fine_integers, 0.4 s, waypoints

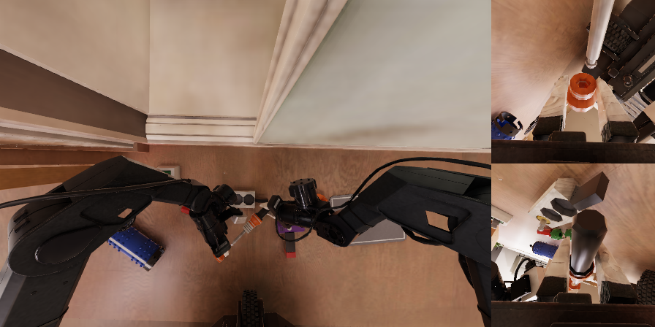R 179 -59 97, -15 61 -78, -77 -57 -30, 25. L 70 82 147, -84 -21 -49, -33 -53 78, 28. Camera 357 7 605, -3 0 -100, -1 -100 0
17919,-5895,9735,-23314,10403,5452,2452,7015,8176,14697,20585,-9686,-10278,2778

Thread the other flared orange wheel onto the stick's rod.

17915,-5899,9718,-23316,10406,5457,0,7438,7392,14479,20570,-9635,-10272,0
